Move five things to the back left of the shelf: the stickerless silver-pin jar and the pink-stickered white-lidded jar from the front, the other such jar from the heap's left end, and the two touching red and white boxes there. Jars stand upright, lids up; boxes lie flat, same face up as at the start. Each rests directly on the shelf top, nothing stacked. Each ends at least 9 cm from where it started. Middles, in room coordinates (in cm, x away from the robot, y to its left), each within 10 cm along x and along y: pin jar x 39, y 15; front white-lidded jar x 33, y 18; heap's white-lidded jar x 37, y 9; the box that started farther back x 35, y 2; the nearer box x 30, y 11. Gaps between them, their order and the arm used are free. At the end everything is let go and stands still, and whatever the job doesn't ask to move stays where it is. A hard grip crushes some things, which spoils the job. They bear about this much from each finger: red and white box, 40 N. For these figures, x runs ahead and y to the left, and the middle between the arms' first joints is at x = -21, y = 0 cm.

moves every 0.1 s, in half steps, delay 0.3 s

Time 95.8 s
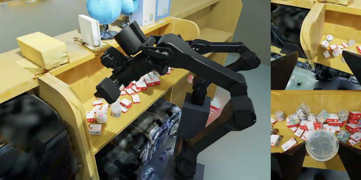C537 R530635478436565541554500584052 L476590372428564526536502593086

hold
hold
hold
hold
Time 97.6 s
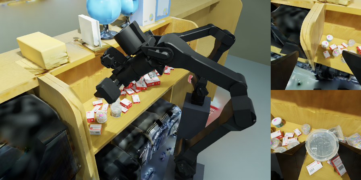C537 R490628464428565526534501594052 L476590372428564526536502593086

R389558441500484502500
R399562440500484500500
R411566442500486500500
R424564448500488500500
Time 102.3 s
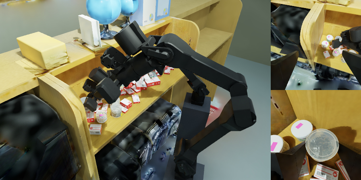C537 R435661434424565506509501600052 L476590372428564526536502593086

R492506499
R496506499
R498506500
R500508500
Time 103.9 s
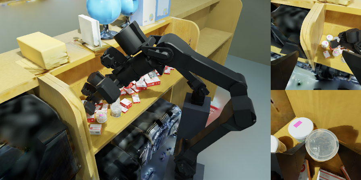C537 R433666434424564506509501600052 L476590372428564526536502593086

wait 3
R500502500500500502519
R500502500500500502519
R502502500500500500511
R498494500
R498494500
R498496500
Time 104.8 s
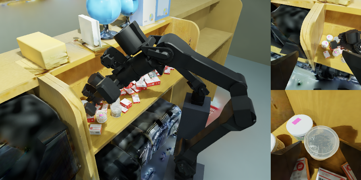C537 R433667434424565506509501600072 L476590372428564526536502593086

hold
R510492499
R521484497
R535476497
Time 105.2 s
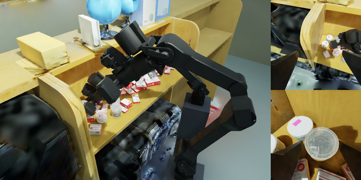C537 R433666434424564506509501600069 L476590372428564526536502593086

R543466496500502500500
R552450489500504498500
R555438483501506496500
R551438479500506498500
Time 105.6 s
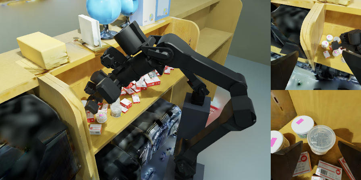C537 R438662433424564506509501600069 L476590372428564526536502593086

R545446482500506498500
R534460488
R525472491
R513486496
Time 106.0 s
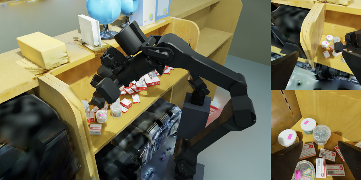C537 R448650430425565509512500599069 L476590372428564526536502593086

R504496499
hold
hold
hold
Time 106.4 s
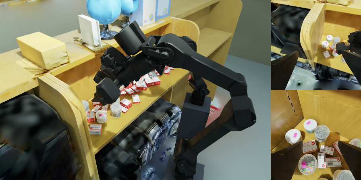C537 R452645428425565510513500599069 L476590372428564526536502593086

hold
hold
hold
hold
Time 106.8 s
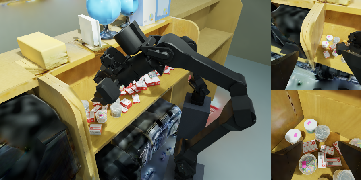C537 R452645428425565510513500599069 L476590372428564526536502593086

hold
hold
hold
hold
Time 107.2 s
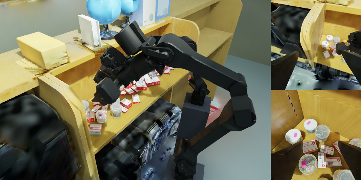C537 R452645428425565510513500599069 L476590372428564526536502593086

hold
hold
hold
hold
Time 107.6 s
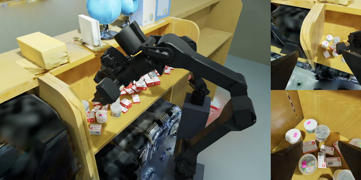C537 R452645428425565510513500599069 L476590372428564526536502593086

done
